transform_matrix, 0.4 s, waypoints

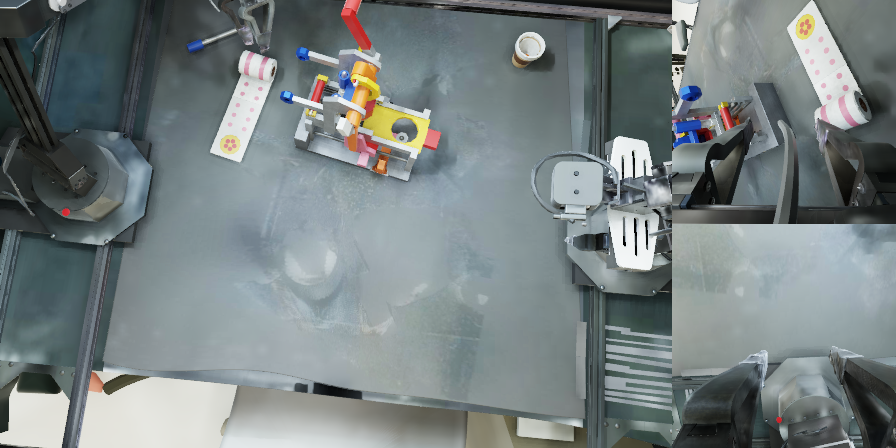R -33 -281 245, -1 26 -97, 100 0 -1, 48. L 246 192 128, -60 -33 -73, 52 54 -66, 56. Camera -196 22 919, 19 1 -98, 9 -100 1
right matrix: 0.006 1.000 -0.011 -0.033 0.966 -0.003 0.259 -0.281 0.258 -0.012 -0.966 0.245; gripper: 0.048
left matrix: -0.616 0.516 -0.595 0.246 0.773 0.541 -0.330 0.192 0.152 -0.664 -0.733 0.128; gripper: 0.056

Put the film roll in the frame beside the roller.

right matrix: -0.005 1.000 -0.004 -0.036 0.977 0.005 0.215 -0.277 0.215 -0.003 -0.977 0.237; gripper: 0.049
left matrix: -0.370 0.748 -0.550 0.254 0.928 0.316 -0.194 0.194 0.029 -0.583 -0.812 0.119
